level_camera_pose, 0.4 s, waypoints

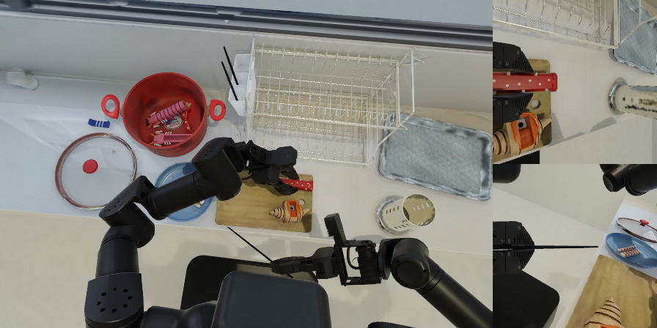R 83 933 -14, -85 52 -7, 46 81 37, 5. L 143 949 228, 61 79 -9, -13 0 -99, 32. Camera 1019, 0 96 29, 100 0 0
R521733246415552493546581537005 L536737307561579491487500401032

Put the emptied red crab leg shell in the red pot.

R521733246415552493546581537000 L536735307562578492486500401000
